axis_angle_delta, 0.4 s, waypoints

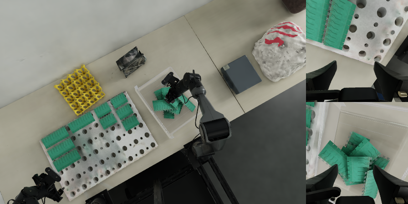R 318 -305 97, 4 33 -94, 37 -88 -30, 77. L 203 407 128, -1 0 -100, -93 -38 1, 82. Camera 194 -121 1111, 13 -8 -99, -48 -88 0

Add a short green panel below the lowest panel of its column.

right position: 0.4 0.2 -3.0; rotation: -0.41 0.06 0.91 2.4; gripper: 7.7
left position: 0.0 0.0 0.0; rotation: 0.44 0.62 -0.65 0.1; gripper: 8.2
